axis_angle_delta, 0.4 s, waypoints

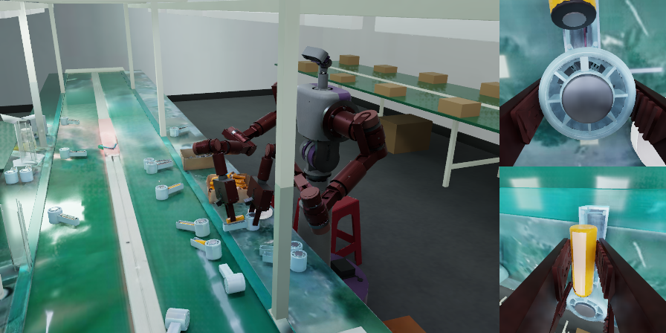R 471 169 64, -12 28 -95, 3 -96 -29, 21. L 378 166 40, 23 -1 -97, -5 -100 0, 57. Camera 943 1677 857, -32 -88 -34, -94 34 0

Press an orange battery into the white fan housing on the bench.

right position: -0.1 0.0 -0.5; rotation: -0.65 -0.08 0.76 0.2; gripper: 0.0
left gripper: 1.6
